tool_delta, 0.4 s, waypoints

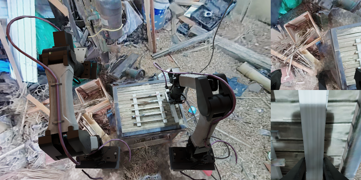R 209 848 440, -2 100 0, 99 2 17, 20. L -227 554 434, 1 89 46, 100 0 -2, 90. Camera 869, -1 85 53, 100 1 0

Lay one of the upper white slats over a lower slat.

R499500474500500500488 L500500500
